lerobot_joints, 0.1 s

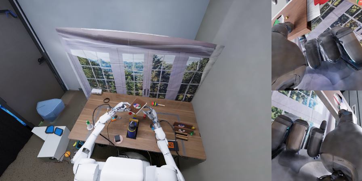R joints -62 -28 -12 -109 26 20 5, 533 -105 374, 17 95 27, -99 16 4, 34, tips -47 -146 227, -42 -189 227, -17 -148 123, 4 -150 118, 19 -160 112. L joints 43 34 18 -97 -24 -15 -23, 552 21 362, -17 -98 -10, 98 -17 -5, 9, tips -63 151 220, -64 169 221, -34 144 124, -13 145 122, 3 152 113. Camera -98 -29 1280, 69 1 -72, 5 -100 4
{"right_j1.pos": -62.0, "right_j2.pos": -28.3, "right_j3.pos": -12.5, "right_j4.pos": -108.9, "right_j5.pos": 26.4, "right_j6.pos": 19.9, "right_j7.pos": 5.2, "right_grip.pos": 36, "right_thumb_x.pos": -46.6, "right_thumb_y.pos": -146.5, "right_thumb_z.pos": 226.9, "right_index_x.pos": -42.4, "right_index_y.pos": -188.8, "right_index_z.pos": 226.7, "right_middle_x.pos": -16.6, "right_middle_y.pos": -148.5, "right_middle_z.pos": 122.7, "right_ring_x.pos": 3.7, "right_ring_y.pos": -149.9, "right_ring_z.pos": 117.7, "right_little_x.pos": 18.9, "right_little_y.pos": -160.1, "right_little_z.pos": 111.9, "left_j1.pos": 43.2, "left_j2.pos": 33.8, "left_j3.pos": 17.8, "left_j4.pos": -97.1, "left_j5.pos": -23.6, "left_j6.pos": -14.9, "left_j7.pos": -22.6, "left_grip.pos": 9, "left_thumb_x.pos": -63.2, "left_thumb_y.pos": 150.6, "left_thumb_z.pos": 219.7, "left_index_x.pos": -64.0, "left_index_y.pos": 169.1, "left_index_z.pos": 220.9, "left_middle_x.pos": -34.3, "left_middle_y.pos": 143.8, "left_middle_z.pos": 124.3, "left_ring_x.pos": -12.8, "left_ring_y.pos": 145.4, "left_ring_z.pos": 122.2, "left_little_x.pos": 3.4, "left_little_y.pos": 152.3, "left_little_z.pos": 113.3}

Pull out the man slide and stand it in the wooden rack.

{"right_j1.pos": -62.0, "right_j2.pos": -28.3, "right_j3.pos": -12.5, "right_j4.pos": -108.9, "right_j5.pos": 26.4, "right_j6.pos": 19.9, "right_j7.pos": 5.2, "right_grip.pos": 38, "right_thumb_x.pos": -46.4, "right_thumb_y.pos": -146.8, "right_thumb_z.pos": 226.9, "right_index_x.pos": -42.2, "right_index_y.pos": -188.3, "right_index_z.pos": 226.6, "right_middle_x.pos": -16.6, "right_middle_y.pos": -148.5, "right_middle_z.pos": 122.7, "right_ring_x.pos": 3.7, "right_ring_y.pos": -149.9, "right_ring_z.pos": 117.7, "right_little_x.pos": 18.9, "right_little_y.pos": -160.2, "right_little_z.pos": 111.9, "left_j1.pos": 43.0, "left_j2.pos": 33.8, "left_j3.pos": 17.7, "left_j4.pos": -96.8, "left_j5.pos": -23.6, "left_j6.pos": -15.1, "left_j7.pos": -22.7, "left_grip.pos": 0, "left_thumb_x.pos": -63.2, "left_thumb_y.pos": 150.3, "left_thumb_z.pos": 219.7, "left_index_x.pos": -63.8, "left_index_y.pos": 168.7, "left_index_z.pos": 220.8, "left_middle_x.pos": -34.3, "left_middle_y.pos": 143.8, "left_middle_z.pos": 124.3, "left_ring_x.pos": -12.8, "left_ring_y.pos": 145.4, "left_ring_z.pos": 122.2, "left_little_x.pos": 3.4, "left_little_y.pos": 152.3, "left_little_z.pos": 113.3}
